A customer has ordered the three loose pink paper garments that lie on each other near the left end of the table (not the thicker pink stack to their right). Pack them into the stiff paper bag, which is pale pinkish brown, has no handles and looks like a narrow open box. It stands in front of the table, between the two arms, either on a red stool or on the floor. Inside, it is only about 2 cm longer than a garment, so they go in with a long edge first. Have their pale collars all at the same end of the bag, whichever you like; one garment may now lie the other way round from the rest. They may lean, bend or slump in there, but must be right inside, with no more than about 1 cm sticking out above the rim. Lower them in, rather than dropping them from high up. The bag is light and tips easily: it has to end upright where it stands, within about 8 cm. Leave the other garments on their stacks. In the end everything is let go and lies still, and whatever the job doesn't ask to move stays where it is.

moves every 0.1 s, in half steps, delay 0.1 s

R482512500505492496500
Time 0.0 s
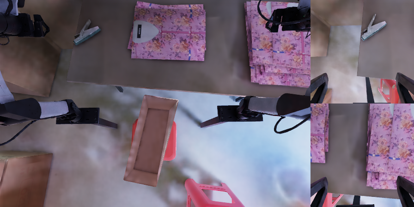C578 R609637347500589545600500501098 L387636346498588547600502501099

R464524500506484490500
R434542497514472482490
R418544500522462476490
R413546504529460473489
R418542513532462474493
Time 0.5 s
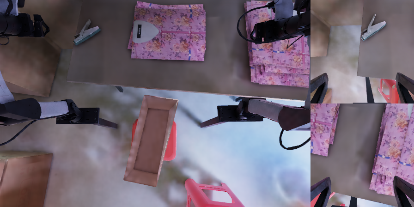C578 R596648344497589545598493521088 L387636346498588547600502501099

R418542520533464473490
R417540522536464474493
R416540523536464474490
R416538523537464475493
R413536527537464475490
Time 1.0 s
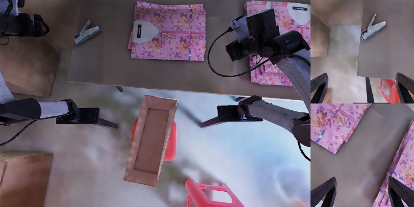C578 R577663342494584555583473549072 L387636346498588547600502501099

R410536526538464477493
R408536525538462477490
R406540526536462478494
R403538525536460478491
R399538525536458478493
